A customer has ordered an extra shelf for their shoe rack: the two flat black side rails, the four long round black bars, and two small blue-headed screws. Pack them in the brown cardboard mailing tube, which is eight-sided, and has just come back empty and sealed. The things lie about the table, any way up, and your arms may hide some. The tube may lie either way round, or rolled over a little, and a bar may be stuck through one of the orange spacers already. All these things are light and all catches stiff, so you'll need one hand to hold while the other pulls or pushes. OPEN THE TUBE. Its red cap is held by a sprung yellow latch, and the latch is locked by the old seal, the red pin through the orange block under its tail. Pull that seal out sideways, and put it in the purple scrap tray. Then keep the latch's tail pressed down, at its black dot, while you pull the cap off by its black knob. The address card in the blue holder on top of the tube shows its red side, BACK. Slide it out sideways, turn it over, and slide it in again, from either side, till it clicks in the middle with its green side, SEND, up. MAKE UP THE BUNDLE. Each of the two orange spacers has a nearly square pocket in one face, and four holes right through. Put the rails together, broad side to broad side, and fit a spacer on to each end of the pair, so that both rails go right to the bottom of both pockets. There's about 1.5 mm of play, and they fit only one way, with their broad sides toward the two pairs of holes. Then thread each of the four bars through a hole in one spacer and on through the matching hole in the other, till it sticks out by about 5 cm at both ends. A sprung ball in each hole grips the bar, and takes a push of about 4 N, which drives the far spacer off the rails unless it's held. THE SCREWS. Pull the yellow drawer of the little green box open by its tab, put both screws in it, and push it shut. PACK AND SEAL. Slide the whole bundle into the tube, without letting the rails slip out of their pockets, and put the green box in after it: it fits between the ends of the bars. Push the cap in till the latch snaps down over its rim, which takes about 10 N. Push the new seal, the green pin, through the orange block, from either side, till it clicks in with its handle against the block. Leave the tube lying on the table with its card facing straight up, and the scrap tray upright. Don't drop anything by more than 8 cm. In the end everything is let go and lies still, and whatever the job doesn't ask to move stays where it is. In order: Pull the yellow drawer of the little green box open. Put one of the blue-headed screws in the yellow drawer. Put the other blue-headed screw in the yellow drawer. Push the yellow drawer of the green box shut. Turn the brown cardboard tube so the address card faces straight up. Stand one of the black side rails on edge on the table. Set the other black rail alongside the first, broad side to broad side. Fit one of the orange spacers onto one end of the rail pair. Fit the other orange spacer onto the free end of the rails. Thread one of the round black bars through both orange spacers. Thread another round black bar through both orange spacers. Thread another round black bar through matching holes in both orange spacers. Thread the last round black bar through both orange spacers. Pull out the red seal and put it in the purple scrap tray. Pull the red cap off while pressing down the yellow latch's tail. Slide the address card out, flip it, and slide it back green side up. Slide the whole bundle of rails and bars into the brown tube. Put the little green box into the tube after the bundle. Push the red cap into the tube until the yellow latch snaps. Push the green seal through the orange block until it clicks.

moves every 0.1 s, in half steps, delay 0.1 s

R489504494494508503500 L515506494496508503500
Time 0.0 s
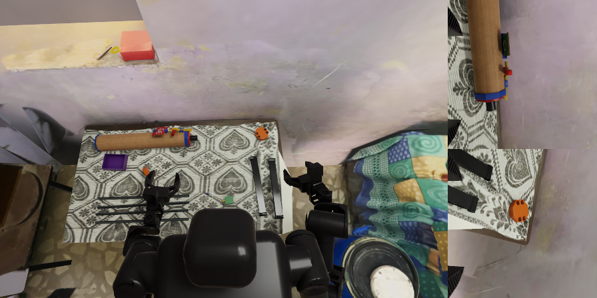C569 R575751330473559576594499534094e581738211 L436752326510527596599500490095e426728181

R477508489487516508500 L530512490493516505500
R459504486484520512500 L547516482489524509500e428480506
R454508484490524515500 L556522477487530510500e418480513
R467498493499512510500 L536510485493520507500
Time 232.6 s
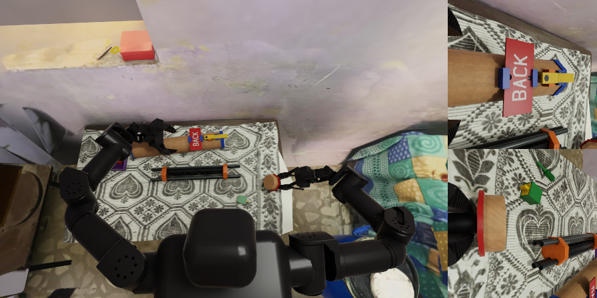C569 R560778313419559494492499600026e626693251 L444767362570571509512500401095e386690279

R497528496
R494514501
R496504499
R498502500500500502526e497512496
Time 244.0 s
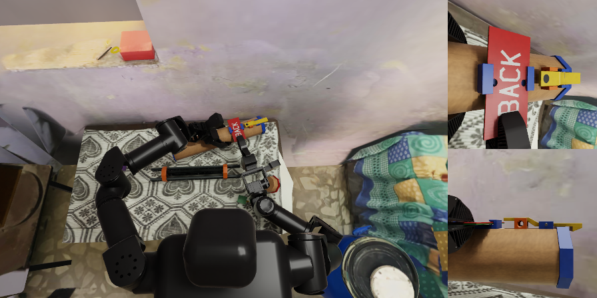C569 R515748361468499595500600501003e592737246 L504763369567571523532500405078e408694295

R507502479
R507502479
R507502479
R507502479
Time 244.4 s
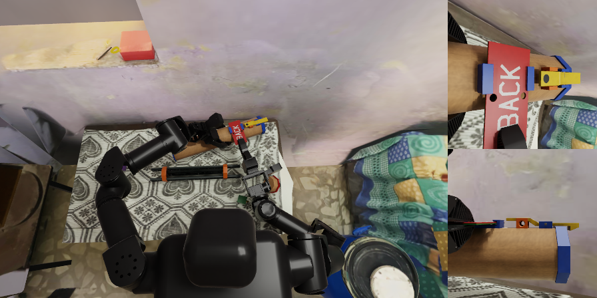C569 R517748358468499595500600501003e594736243 L504763369567571523532500405078e408694295

R509502479
R509502479
R509502479
R509500479
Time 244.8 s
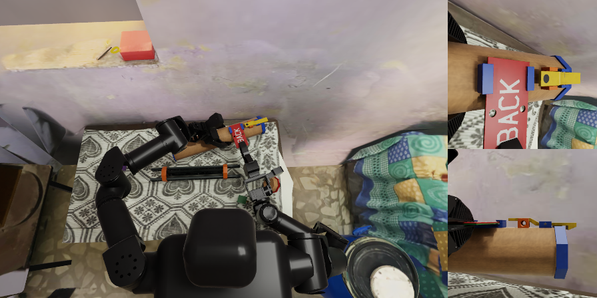C569 R518748354468499595500600501003e596736241 L504763369567571523532500405078e408694295

R509502479e505498476
R509502479e505498476
R509502481
R507500481
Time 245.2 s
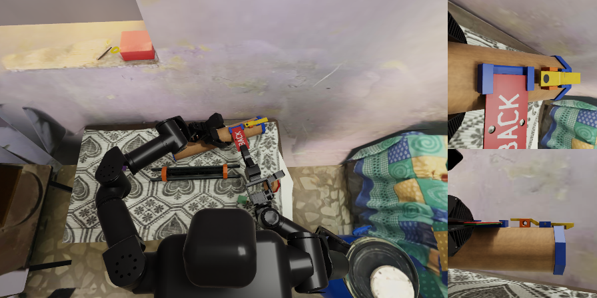C569 R519748350468499595500600501003e597735237 L504763369567571523532500405078e408694295

R506500489
R506500489
R506500487
R506500487
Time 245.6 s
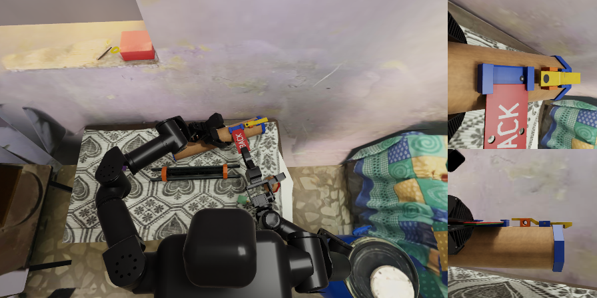C569 R520748347468499595500600501003e599734235 L504763369567571523532500405078e408694295

R506500489
R506500487
R506500487
R503498490
